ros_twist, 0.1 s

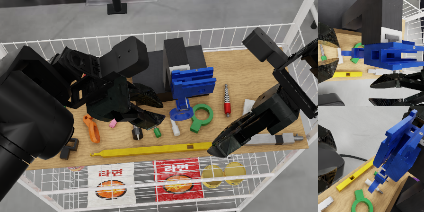R 463 -87 104, -21 67 -71, 64 -45 -62, 31. L 550 15 95, 6 -64 -77, -100 -10 0, 20. Camera 239 38 774, 43 -3 -90, -8 -100 0

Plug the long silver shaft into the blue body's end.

right_twist: {linear: {x: 0.023, y: -0.067, z: 0.008}, angular: {x: -0.43, y: -0.32, z: 0.50}}
right_gripper: {position: 0.030}
left_twist: {linear: {x: 0.000, y: 0.000, z: 0.000}, angular: {x: 0.00, y: 0.00, z: 0.00}}
left_gripper: {position: 0.021}
